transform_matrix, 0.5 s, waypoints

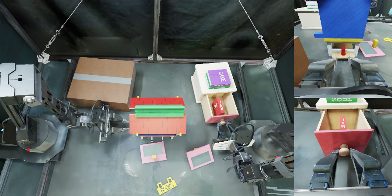R 77 -295 55, 94 11 -33, 12 -99 1, 22. L 58 115 44, 3 -96 -29, -100 -4 2, 21. Camera -154 8 792, 42 3 -91, 3 -100 -1
right matrix: 0.331 0.121 0.936 0.077 0.048 -0.993 0.112 -0.295 0.943 0.008 -0.334 0.055; gripper: 0.022
left matrix: 0.027 -0.999 0.029 0.058 -0.292 -0.035 -0.956 0.115 0.956 0.017 -0.293 0.044; gripper: 0.021

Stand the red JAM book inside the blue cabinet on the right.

right matrix: 0.339 0.128 0.932 0.073 0.050 -0.992 0.118 -0.295 0.940 0.006 -0.342 0.055; gripper: 0.046
left matrix: 0.028 -0.999 0.028 0.058 -0.292 -0.035 -0.956 0.114 0.956 0.018 -0.293 0.044; gripper: 0.023
